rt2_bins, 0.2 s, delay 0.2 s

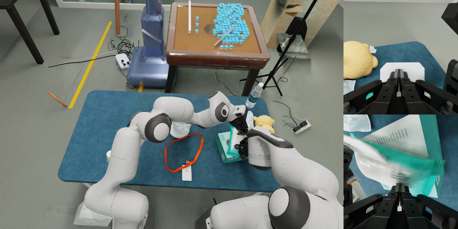R 377 -321 152, 49 38 -78, -87 13 -48, 1. L 450 -383 177, -35 -72 -60, -93 32 15, 1. Camera -129 28 1169, 56 4 -83, 8 -100 1

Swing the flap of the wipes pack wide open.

0 128 128 128 128 128 128 254 128 128 128 128 128 128 254
